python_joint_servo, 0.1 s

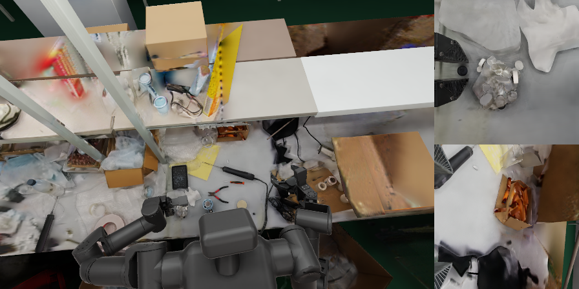R joints 26 -11 -31 -156 -3 71 42, 373 -319 226, 79 24 -57, 29 -96 -1, 108. L joints -14 67 -56 -134 -20 64 -59, 256 271 18, 0 -5 -100, -100 -9 0, 24. Camera 51 12 1289, 42 -2 -91, -9 -100 -2
right.servo_j([0.448, -0.194, -0.534, -2.723, -0.047, 1.234, 0.741])
right.gripper.move(0.108)
left.servo_j([-0.240, 1.164, -0.970, -2.346, -0.354, 1.122, -1.030])
left.gripper.move(0.024)

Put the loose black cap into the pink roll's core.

left.servo_j([-0.239, 1.162, -0.971, -2.341, -0.354, 1.118, -1.028])
left.gripper.move(0.023)
